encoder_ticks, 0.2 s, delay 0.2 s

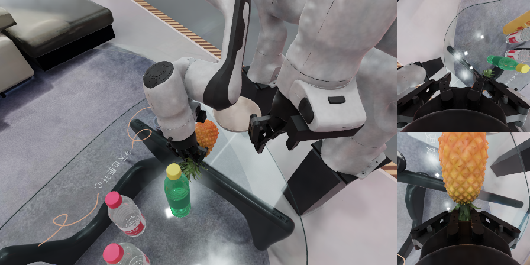R joints 11 31 21 -111 0 137 120, 504 89 68, -15 13 -98, -68 70 20, 22. L joints 25 -33 -22 -147 -15 115 -106, 378 248 297, 1 -2 -100, 96 -29 1, 58. Camera 624 417 666, -24 -56 -79, -92 40 0
2176,2405,2283,782,2048,3610,3413,22,2335,1668,1794,371,1879,3361,845,58

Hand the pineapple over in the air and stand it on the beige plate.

2046,2228,2398,610,2241,3731,3200,0,2315,1666,1745,391,1864,3341,769,58
